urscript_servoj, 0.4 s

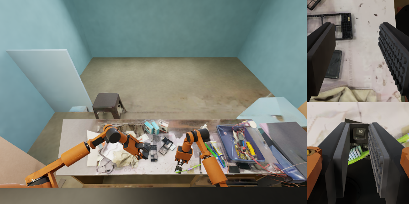R joints 118 -95 -103 -65 2 94 26, 384 -174 62, 0 0 -100, -22 -97 0, 15. L joints -106 -85 143 -87 -37 68 43, 413 46 129, -2 -52 -85, -100 3 0, 37. Torso joints 150. Base. Camera 54 1 956, 71 0 -71, 0 -100 0
servoj([2.0609, -1.6609, -1.7903, -1.1369, 0.0298, 1.6344, 0.4624]) # right
rq_move(203) # right
servoj([-1.8524, -1.4770, 2.5000, -1.5133, -0.6496, 1.1916, 0.7493]) # left
rq_move(124) # left
set_torso([0.150])
set_base([0.000, 0.000, 0.0000])

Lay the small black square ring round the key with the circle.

servoj([1.9929, -1.6939, -1.7470, -1.2006, -0.0350, 1.6395, 0.6511]) # right
rq_move(211) # right
rq_move(117) # left
set_base([0.000, 0.000, -0.0001])
